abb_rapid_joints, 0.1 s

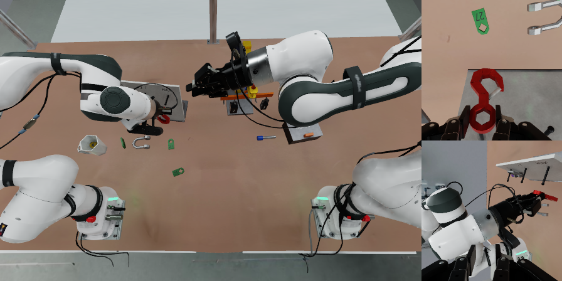R joints -40 39 107 -133 -1 178 48, 289 75 456, -3 90 -43, 4 -43 -90, 30. L joints -112 -49 67 -153 80 120 90, 363 238 202, 42 -6 -91, 12 99 -1, 37. Camera -53 19 935, 36 1 -93, -1 -100 -1
T_ROB_R: MoveAbsJ [-40.2,39.1,107.4,-132.9,-0.9,177.8,48.0], vmax, fine, tool0;
T_ROB_R: g_MoveTo 30.0;
T_ROB_L: MoveAbsJ [-112.2,-49.5,67.2,-152.8,79.6,120.3,89.7], vmax, fine, tool0;
T_ROB_L: g_MoveTo 37.1;

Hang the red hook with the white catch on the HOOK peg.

T_ROB_R: g_MoveTo 30.6;
T_ROB_L: MoveAbsJ [-114.2,-46.5,68.9,-151.4,82.2,122.0,87.1], vmax, fine, tool0;
T_ROB_L: g_MoveTo 0.0;
